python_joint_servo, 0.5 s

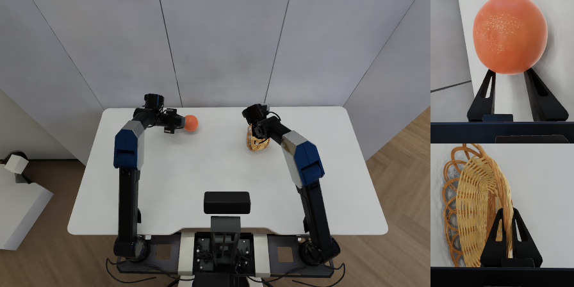R joints 27 132 -106 39 -32 22, 471 -187 72, 58 -32 -75, -14 -95 29, 10. L joints -5 141 -112 29 -34 93, 531 194 32, 40 -58 -71, -82 12 -56, 38. Camera -118 13 925, 52 2 -86, 2 -100 -2
right.servo_j([0.478, 2.303, -1.850, 0.672, -0.556, 0.389])
right.gripper.move(0.010)
left.servo_j([-0.084, 2.466, -1.959, 0.514, -0.585, 1.630])
left.gripper.move(0.038)

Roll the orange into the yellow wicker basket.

right.servo_j([0.474, 2.309, -1.836, 0.658, -0.552, 0.383])
right.gripper.move(0.000)
left.servo_j([-0.196, 2.546, -2.132, 0.627, -0.679, 1.401])
